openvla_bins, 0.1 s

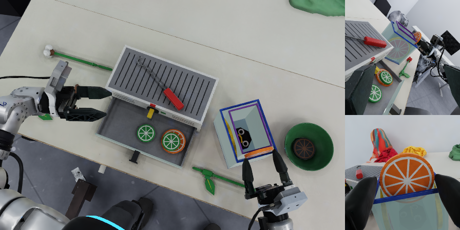R 187 91 688, -23 -97 9, 95 -20 25, 64. L -145 -24 686, 100 3 3, 1 57 -82, 75. Camera 827, 0 -26 -96

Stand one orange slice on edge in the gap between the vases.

128 128 128 128 129 128 224 128 128 128 128 128 128 236
